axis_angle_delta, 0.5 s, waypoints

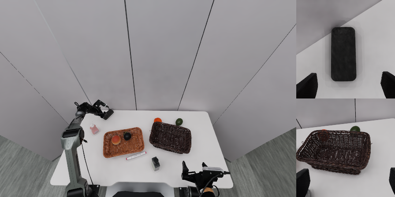R 116 -289 281, 89 3 -46, -2 -100 -10, 100. L 560 344 93, 40 -26 -88, -54 -84 0, 82. Camera -64 -50 1000, 66 0 -75, 1 -100 1

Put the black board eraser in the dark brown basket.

right position: 0.0 0.0 0.0
left position: 1.2 0.6 0.0; rotation: -0.39 -0.83 0.40 1.3; gripper: 8.3
